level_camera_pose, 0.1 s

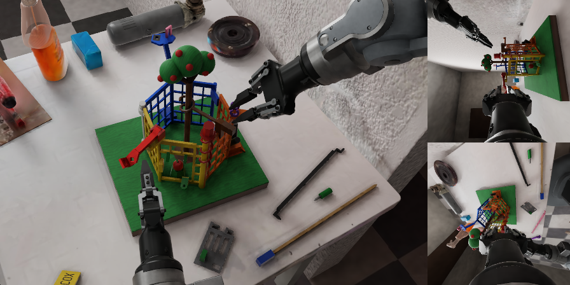R 83 588 482, -57 82 11, 21 28 -94, 23. L -67 642 395, -19 2 98, 0 100 -2, 20. Camera 845, 6 81 58, 100 -8 0
R521647370443582511521528406023 L483661349481502598500600498020

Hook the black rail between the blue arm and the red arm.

R529652371447584509528528408024
